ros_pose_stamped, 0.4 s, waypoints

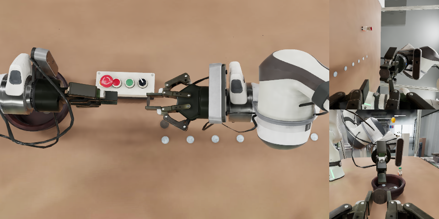R 406 -93 248, 4 98 -19, 100 -4 1, 28. L 411 -2 252, 1 -99 -14, 3 -14 99, 38. Camera 267 -113 892, 18 -2 -98, 2 -100 2
right_pose: {position: {x: 0.4062, y: -0.0931, z: 0.2481}, orientation: {x: -0.555, y: -0.536, z: -0.462, w: 0.437}}
right_gripper: {position: 0.0279}
left_pose: {position: {x: 0.4112, y: -0.0018, z: 0.2515}, orientation: {x: 0.757, y: 0.013, z: -0.005, w: 0.654}}
left_gripper: {position: 0.0375}

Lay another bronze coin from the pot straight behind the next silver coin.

right_pose: {position: {x: 0.3931, y: -0.1534, z: 0.2162}, orientation: {x: -0.649, y: -0.637, z: -0.304, w: 0.283}}
right_gripper: {position: 0.0000}
left_pose: {position: {x: 0.4172, y: 0.1194, z: 0.2350}, orientation: {x: 0.897, y: 0.012, z: -0.044, w: 0.439}}
left_gripper: {position: 0.0377}
